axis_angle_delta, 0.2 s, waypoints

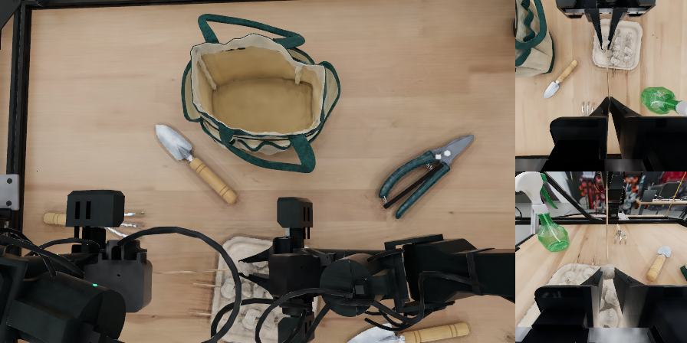R -51 63 62, 0 91 -41, 100 1 1, 12. L -51 191 157, -1 -29 -96, -100 0 1, 1. Camera 4 -1 706, 12 8 -99, 0 -100 -8

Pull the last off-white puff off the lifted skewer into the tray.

right position: 0.3 0.3 -0.4; rotation: -0.18 -0.14 0.97 0.1; gripper: 0.6
left position: 0.0 0.0 0.0; gripper: 0.0
